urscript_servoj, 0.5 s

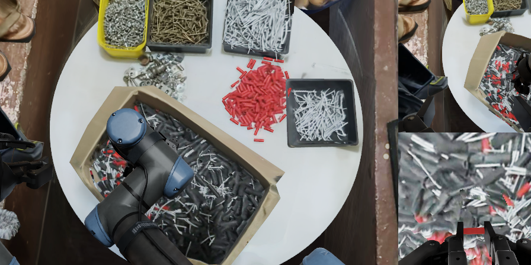R joints -38 -108 -102 -60 90 155, 459 121 111, 0 0 -100, -97 24 0, 26. L joints -46 -54 -110 -86 69 41, 378 300 424, 48 -3 -88, -4 -100 1, 88. Camera 233 -46 1350, 24 3 -97, 11 -99 0
servoj([-0.6598, -1.8886, -1.7718, -1.0535, 1.5680, 2.6997]) # right
rq_move(180) # right
servoj([-0.8025, -0.9440, -1.9161, -1.4928, 1.2129, 0.7149]) # left
rq_move(0) # left

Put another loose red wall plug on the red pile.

servoj([-0.6599, -1.8548, -1.7274, -1.1290, 1.5682, 2.6995]) # right
rq_move(254) # right
